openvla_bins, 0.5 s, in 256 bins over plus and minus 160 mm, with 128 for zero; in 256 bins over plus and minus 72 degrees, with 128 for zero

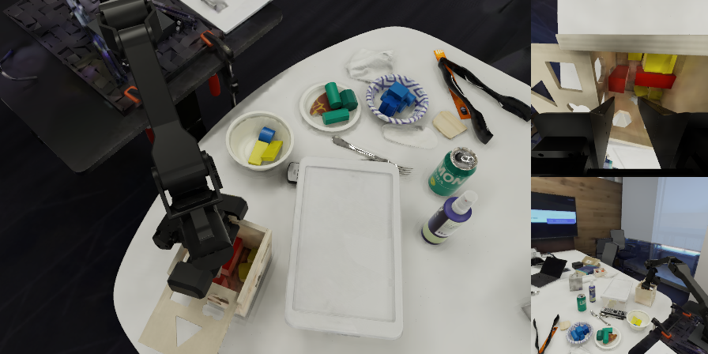R -80 155 739, 14 67 73, 35 -72 60, 33. Camera 845, 0 -47 -88

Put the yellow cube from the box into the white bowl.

124 94 123 137 117 139 128
